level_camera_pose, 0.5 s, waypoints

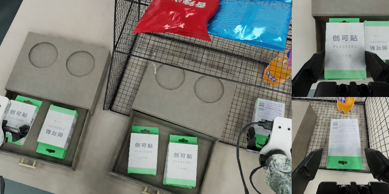R 305 870 232, 16 68 71, 98 -1 -21, 81. L -325 849 249, 16 86 49, 96 -2 -27, 71. Camera 934, 0 94 35, 100 0 0
R576717308516568571598499479081 L419712312516586549596498473071

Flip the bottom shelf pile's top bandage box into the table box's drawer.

R578716309518567572597499477082 L417722313514582556597501475066
